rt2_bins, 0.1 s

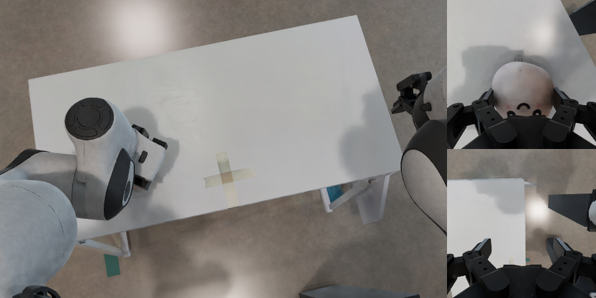R 334 -252 321, 2 2 -100, -100 2 -2, 85. L 449 209 51, 0 0 -100, -82 58 0, 74. Camera 201 65 1002, 25 -5 -97, -22 -98 0

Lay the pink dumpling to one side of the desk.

0 128 128 128 128 128 128 0 128 128 128 128 128 128 153
